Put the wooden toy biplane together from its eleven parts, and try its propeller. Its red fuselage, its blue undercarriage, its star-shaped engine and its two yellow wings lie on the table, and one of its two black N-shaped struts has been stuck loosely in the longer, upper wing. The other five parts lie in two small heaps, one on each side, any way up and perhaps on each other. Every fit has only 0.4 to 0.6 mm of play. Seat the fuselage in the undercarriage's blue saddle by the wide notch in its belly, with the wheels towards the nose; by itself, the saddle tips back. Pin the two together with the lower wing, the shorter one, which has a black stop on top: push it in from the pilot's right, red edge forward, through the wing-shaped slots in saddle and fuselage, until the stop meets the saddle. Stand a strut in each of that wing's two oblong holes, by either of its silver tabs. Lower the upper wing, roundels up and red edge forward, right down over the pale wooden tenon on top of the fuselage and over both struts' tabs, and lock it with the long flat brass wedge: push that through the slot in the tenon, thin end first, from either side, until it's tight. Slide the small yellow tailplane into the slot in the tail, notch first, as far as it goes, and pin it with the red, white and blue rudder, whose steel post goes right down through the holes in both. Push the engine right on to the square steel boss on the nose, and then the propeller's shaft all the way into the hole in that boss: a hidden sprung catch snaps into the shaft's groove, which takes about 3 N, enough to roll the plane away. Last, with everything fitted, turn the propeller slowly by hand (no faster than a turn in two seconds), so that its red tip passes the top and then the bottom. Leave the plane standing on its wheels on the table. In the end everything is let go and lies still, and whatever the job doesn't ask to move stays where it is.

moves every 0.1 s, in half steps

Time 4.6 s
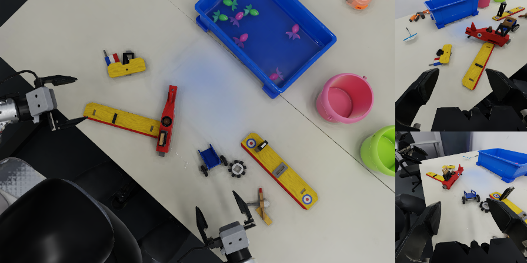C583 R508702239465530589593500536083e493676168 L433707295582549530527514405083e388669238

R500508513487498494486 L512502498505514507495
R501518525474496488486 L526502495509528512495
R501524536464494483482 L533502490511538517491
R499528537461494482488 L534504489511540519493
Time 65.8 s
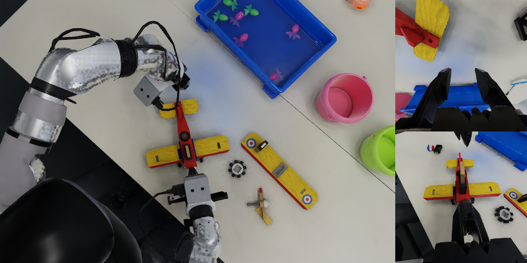C583 R495709256484558580598500520000e496681176 L487713312512598514432498573042e450638292

L450514544499456498500
L444514540500456500500
L442514534498456501500
L441516524498456501500e454516513
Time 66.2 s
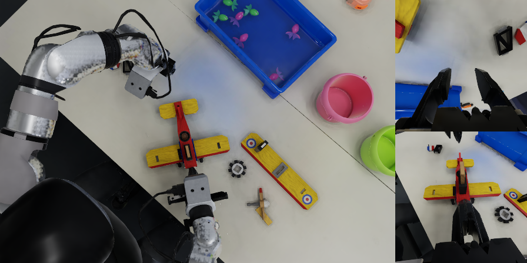C583 R495709256484558580598500520000e496681176 L476715320507598517415497552042e444640294

L440516518497456499500e449514512
L448510509499458496495
L454506502499458496495
L473506495497474499500
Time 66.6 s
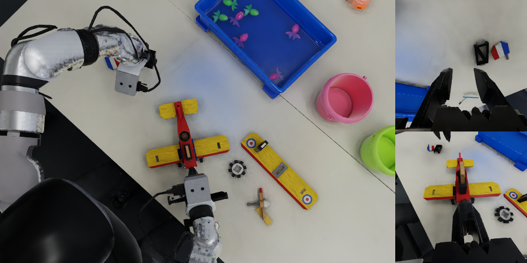C583 R495709256484558580598500520000e496681176 L465716323503598519404497528038e435641296

L475508490497476499500
L472508489497476499500
L468508488497472499500
L483506489497482499500
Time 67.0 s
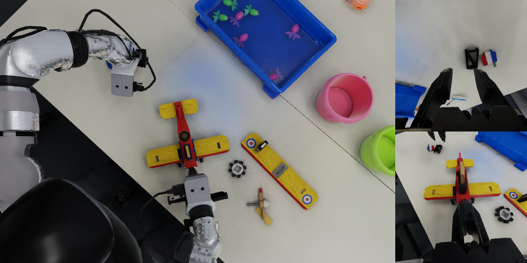C583 R495709256484558580598500520000e496681176 L460717323500598519401498514038e431640296

L486506490497486499500
L486506490498486501500
L484506491498486501500
L486506490497486499500
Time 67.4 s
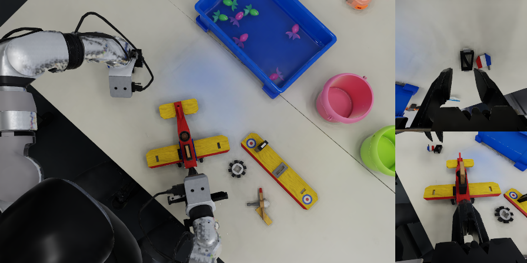C583 R495709256484558580598500520000e496681176 L457718322499598519400498506038e429640296

L484504491497486499500
L484504491497488499500
L488504490497490499500
L495506491498494501500
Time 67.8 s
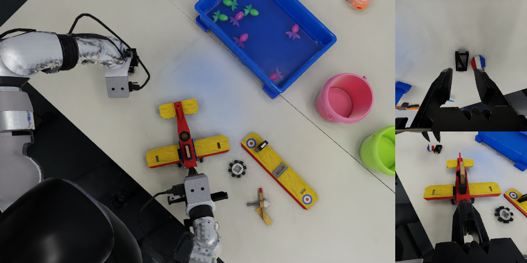C583 R495709256484558580598500520000e496681176 L454718322498598519400498499038e427640296

L499504492
L500504494
L501504491
L501504491
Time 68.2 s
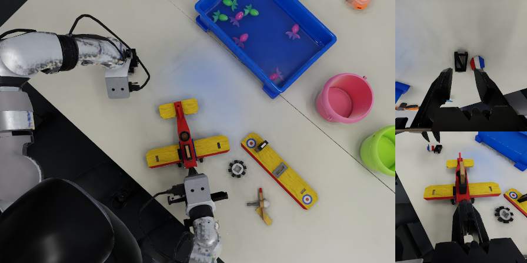C583 R495709256484558580598500520000e496681176 L454718321497598519400498498038e427640296

L502502493
hold
hold
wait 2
L501514504
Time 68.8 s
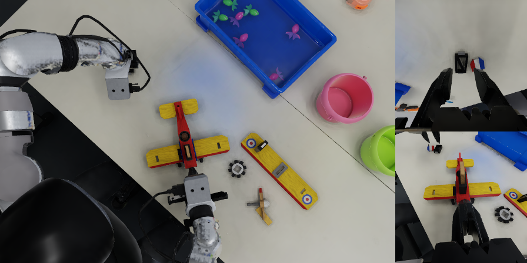C583 R495709256484558580598500520000e496681176 L454719321497598518400497498038e427641296

L502524506497500499500
L503526509
L503518509
L503510508
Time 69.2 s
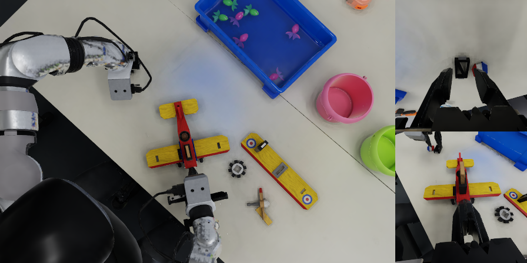C583 R495709256484558580598500520000e496681176 L454723321497598517400498498038e429644296

L501510508
L500512506
L502516506
L502514506501498497500
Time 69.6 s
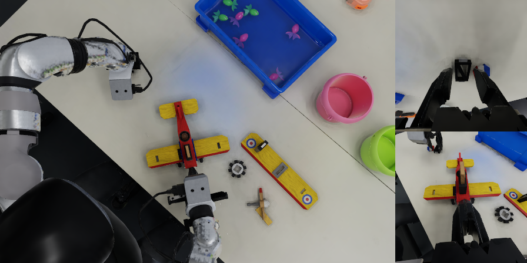C583 R495709256484558580598500520000e496681176 L455725322497598517400498498038e430645296

L500508506
L500502506
L501500504
hold
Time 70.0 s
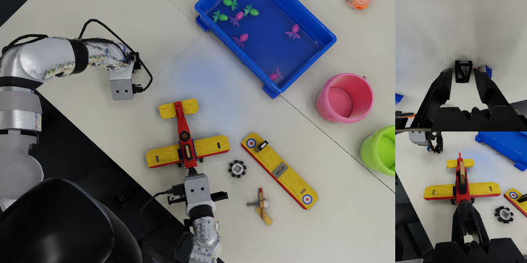C583 R495709256484558580598500520000e496681176 L455726322498598517400499497038e430646296

L499500503500500500495
L499500503500500500495
L499500503500500500465
L500500500500500500467
